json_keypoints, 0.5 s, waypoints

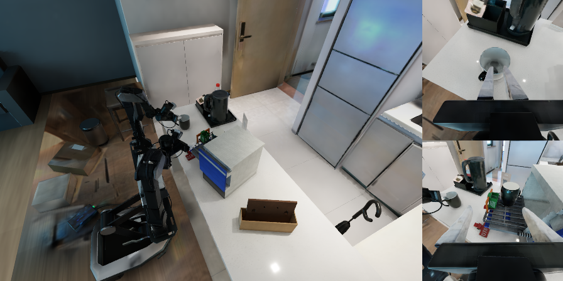R 273 -7 252, 84 51 -18, 52 -85 0, 101. L 305 366 137, 78 38 -50, 44 -90 1, 23. Camera 87 -825 1055, 27 66 -70, 93 -38 0
{"right": {"points": [172.0, -69.1, 272.8, 241.2, 44.1, 251.9, 304.3, -58.9, 251.7]}, "left": {"points": [211.5, 321.3, 197.8, 314.3, 346.9, 137.6, 295.3, 385.9, 137.3]}}

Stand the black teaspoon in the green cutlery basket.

{"right": {"points": [172.1, -69.5, 273.8, 241.1, 43.8, 252.6, 304.4, -59.3, 252.5]}, "left": {"points": [210.4, 322.2, 197.8, 313.4, 348.6, 138.4, 294.7, 386.6, 137.9]}}
